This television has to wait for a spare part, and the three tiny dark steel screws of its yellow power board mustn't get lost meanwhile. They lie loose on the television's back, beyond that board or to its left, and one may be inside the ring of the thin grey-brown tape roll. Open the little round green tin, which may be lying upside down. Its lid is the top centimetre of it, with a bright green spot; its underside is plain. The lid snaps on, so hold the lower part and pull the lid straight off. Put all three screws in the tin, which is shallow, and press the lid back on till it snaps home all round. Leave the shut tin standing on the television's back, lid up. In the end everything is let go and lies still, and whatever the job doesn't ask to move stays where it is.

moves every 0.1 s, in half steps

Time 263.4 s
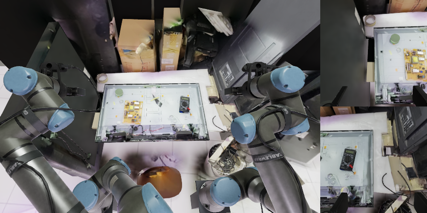C558 R589660369499587550600500503088 L407660365498586551600501503088

R488506505498500500488
R475512512498500500488
R440528526494498498488
R414542538492498499500
R383556552488498499500
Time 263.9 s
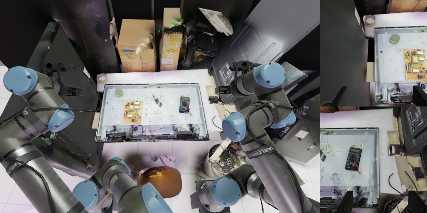C558 R577666375499589546600500504075 L407660365498586551600501503088

R372562557488498499500
R362566560488496499500
R364564559488496499500
R364564561488496499500
R362564562488498497500
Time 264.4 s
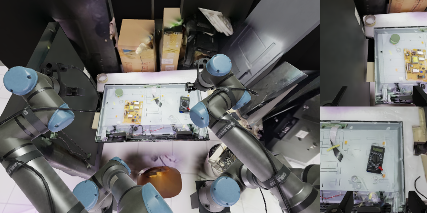C558 R550679387499593538600499506075 L407660365498586551600501503088

R362564560488498499500
R362564560486498499500
R362564560486496499500
R362564560486496499500
R364564559488496499500
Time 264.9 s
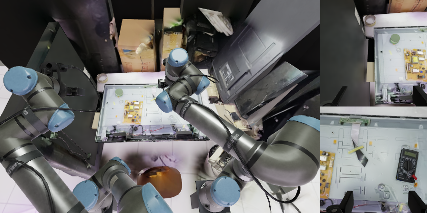C558 R515696402500596527600498509075 L407660365498586551600501503088

R362564560488496499500
R362566560488496499500
R362566560486498499500
R364566559486498499500
R362566560488496499500
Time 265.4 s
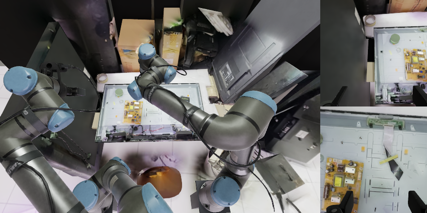C558 R484710416500599517599498511075 L407660365498586551600501503088

R362566560488496499500
R362568560486496499500
R364568559486498499500
R364570557486496499500
R367578555488496499500
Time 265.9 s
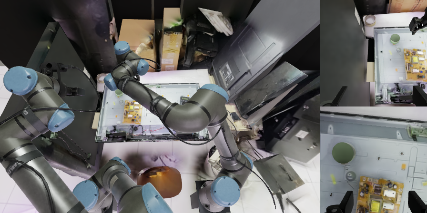C558 R452726430500600506599499514075 L407660365498586551600501503088

R371586553488496501500
R397590543490498501500
R420586534492498501500
R457560517
R476538508
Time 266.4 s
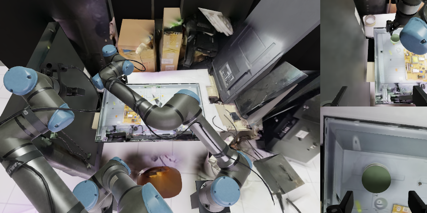C558 R433742438500600500599500516075 L407660365498586551600501503088

R494514500
R496506500
hold
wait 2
R498514500
R498528500
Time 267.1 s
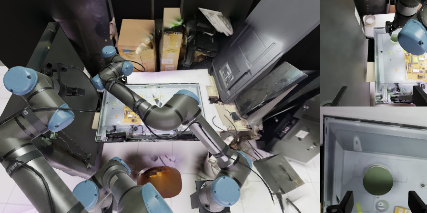C558 R433745439500600500599500516075 L407660365498586551600501503088

R498550500
R496564502
R496558502
R498542502
R500524500
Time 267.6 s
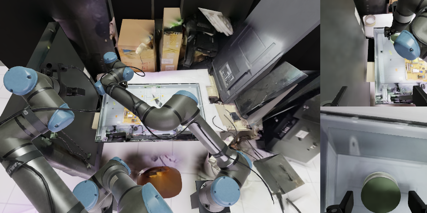C558 R432755439500600500599500516075 L407660365498586551600501503088

R500516500
R500510500500500498460
R500506498500500498460
R500504500500500500460
R500500500500500500460
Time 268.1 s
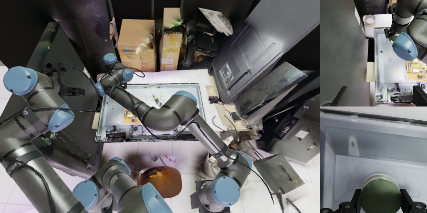C558 R432757439500600500599500516054 L407660365498586551600501503088

R502500500500500500460
R504500500500500500460
R502500500500500500460
hold
hold
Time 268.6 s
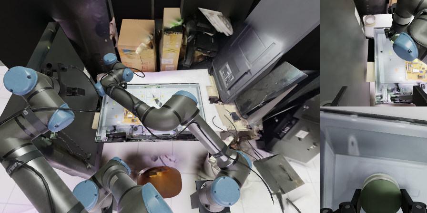C558 R432757439500600500599500516054 L407660365498586551600501503088

hold
hold
R500484502 L512510505499496492488
R500466502 L523518508499492486488
R506432498 L556544520496478466489
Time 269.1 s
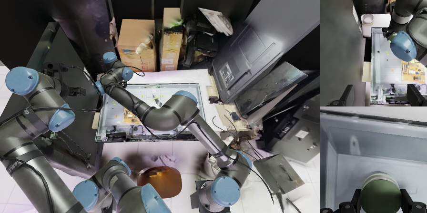C558 R432755439500600500599500516054 L409662366500586551600497505076

R514412493498500502490 L576562529493470452500
R547420477499500510490 L605586539487458435500
R575446461497500518490 L615594542483456427500
R612472438498502522490 L625600546475452424500
R622476434498502524490 L623598546471454426500
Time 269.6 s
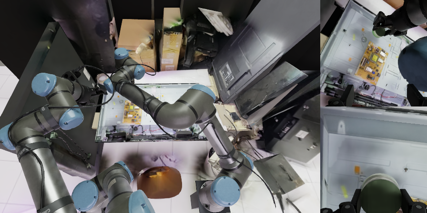C558 R447742430490599498598510516054 L435682376531584544576450541076

R631484429498500526490 L623598546463454428500
R629482429498500526490 L623598546459456431500
R631486427496500526490 L625598546453458433500
R631486427496500526490 L625598544449460433500
R631486429496500526490 L623598544445464436500
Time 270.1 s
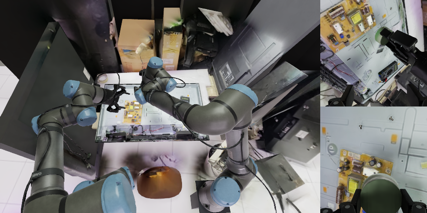C558 R477740413470595495594531515054 L463705386562572532524444579076

R629486429498500526490 L623598544442466438500
R622486434498500524490 L623598544436470442500
R612488438498500522490 L621596542432472445500
R577490459497500514490 L605584537439480454500
R546492475499500510490 L586568532449484461500
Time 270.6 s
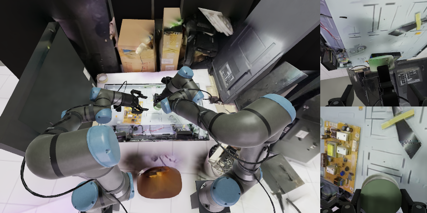C558 R501738400455589492588545514054 L488725395582554518489483598076

R516496493 L554542520468492476500
R508496495 L531526512481494487500
R500496500 L510508505494500496500
L506504502
hold
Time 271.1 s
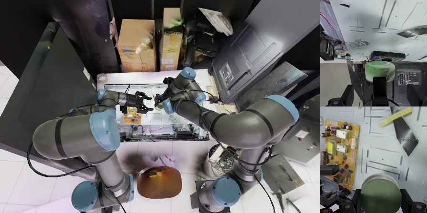C558 R503738399454588492587547514054 L495730398587547514484500599076

hold
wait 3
L510506503
L522512504
L543522507
L555526510
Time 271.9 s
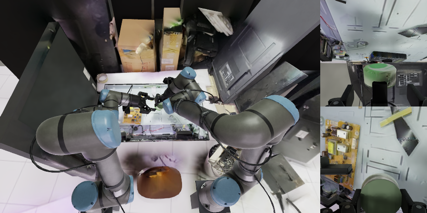C558 R503738399454588492587547514054 L500733398587547514484500599076

L549526509
L535518508
L518510505
L514506503
L506504502500500500460
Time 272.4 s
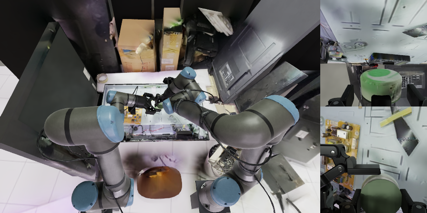C558 R503738399454588492587547514054 L507736400587547514484500599075

L504502502500500500460
L500502502500500500460
L500500502500500500460
L500500502500500500460
L500500502500500500460
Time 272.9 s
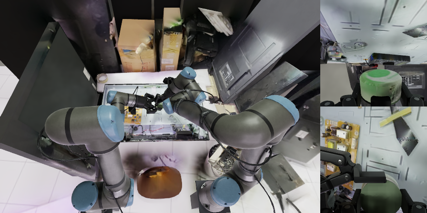C558 R503738399454588492587547514054 L507736400587547514484500599055

R500500502500500500514 L500500500500500500460
R500498500500500500512
R502496500500500500512
R504494502500500500509
R516476503500500500509
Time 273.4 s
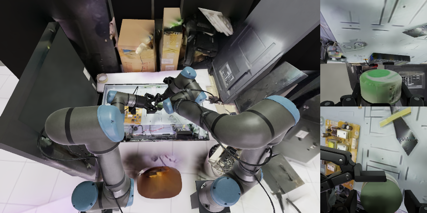C558 R503737399454588492587547514067 L507736400587547514484500599055

R526460506500500500509
R549452509500500500510 L500500500504500502490
R561460510 L500500500508502501490
R549474509 L500500500534518506490
R526486506 L500500500559532510490
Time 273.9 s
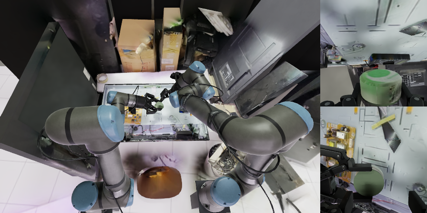C558 R513729401454588492587547514076 L507737400587547514491488599055

R508496501 L500498502589550514490
R504498500 L500496502603556517490
L500496502614562518490
L500498500614560518490
L502498500614562518490
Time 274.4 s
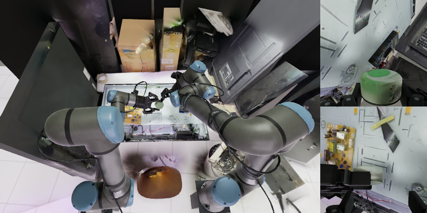C558 R514728401453588492587547514076 L507737400587547514535421551055

L502498500614562518490
L500498500614562518490
L500498502616560518490
L500498502614560518490
L500498500614560518490
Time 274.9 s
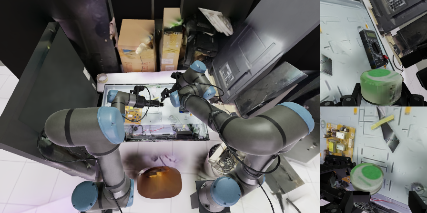C558 R514728401454588492587547514076 L507736400587547514548426452055

L500500498612562518490
L500500500614562518490
L500500500599554515490
L500500500585546514490
L500500500551528509490
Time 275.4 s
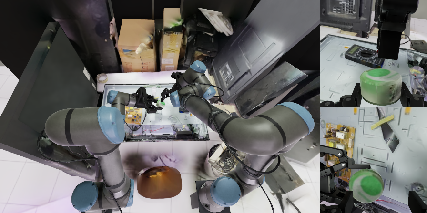C558 R514728401454588492587547514076 L507736400587547514520493402055

L500500502526514504490
L500500500506502500490
hold
hold
hold
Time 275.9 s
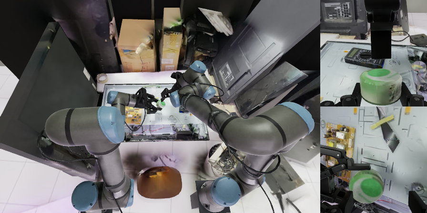C558 R514728401454588492587547514076 L508736400587547514516500401055

hold
R490500499
R478498498
R466502494
R462510495
R470520496
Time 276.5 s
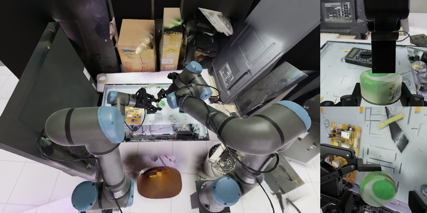C558 R509728400453588492587547514076 L507736400587547514516500401055

R480526497
R490522499
R492518499
R496512500500500500460
R498508500500500500460
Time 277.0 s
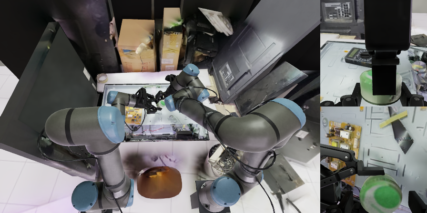C558 R506732399453588492587547514069 L507736400587547514516500401055

R498504500500500500460
R500504500500500500460
R500502500500500500460
R500502500500500500460
R502498500500500498460
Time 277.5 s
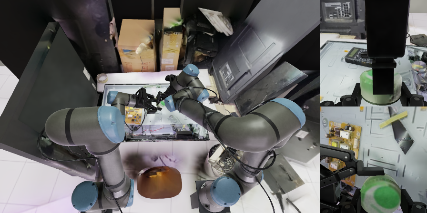C558 R506733399453588493587547514054 L507736400587547514516500401055

R504494502
R510482501
R516470503
R520460505
R520460505
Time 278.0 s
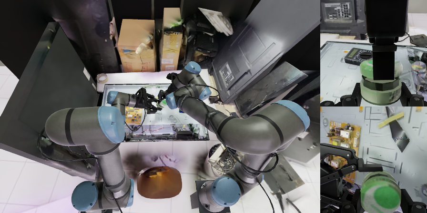C558 R509728400455589492588546514054 L508736400587547514516500401055

R512472505
R506484504
R500494502
R500494502
R500494502
R500494502
R502496502
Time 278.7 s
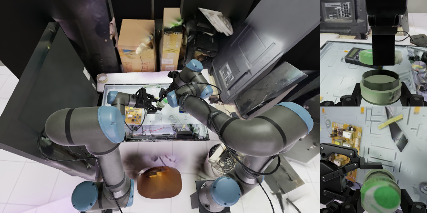C558 R510726400454589492587546514054 L507736400587547514516500401055

hold
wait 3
R514506499 L500512500
R528512498 L500524500
R566530497 L500548500
R592540496 L500560498
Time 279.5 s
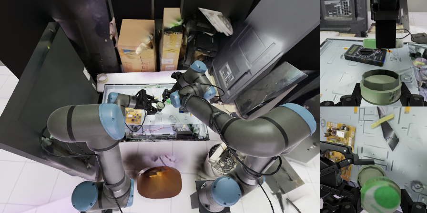C558 R517729400454589492587546514054 L507741400587547515516500401055

R616550496 L500568498
R618550494 L500568498
R616550496 L500564498
R612552494 L502562498
R584540496 L502544498
